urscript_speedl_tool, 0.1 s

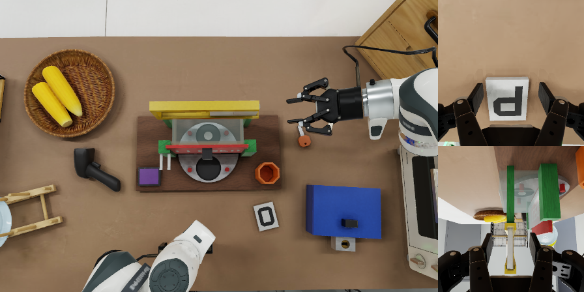R 177 698 181, -89 45 -1, 1 0 -100, 50. L -96 856 -175, -1 100 -2, 100 1 6, 77. Camera 870, -1 99 13, 100 1 0

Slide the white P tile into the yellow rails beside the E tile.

speedl(in_tool([0.000, 0.000, 0.000, 0.00, 0.00, 0.00]), a=5) # right
rq_move(110) # right
speedl(in_tool([0.000, -0.002, 0.023, 0.00, 0.00, 0.00]), a=5) # left
rq_move(31) # left
